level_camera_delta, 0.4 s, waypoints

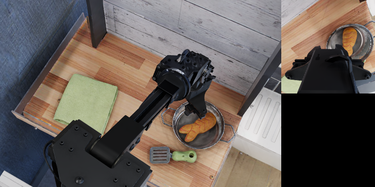R 86 718 271, -1 100 -2, 52 -1 -85, 27. Camera 769, 0 93 37, 100 0 0

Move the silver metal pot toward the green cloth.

R500525503501498499495
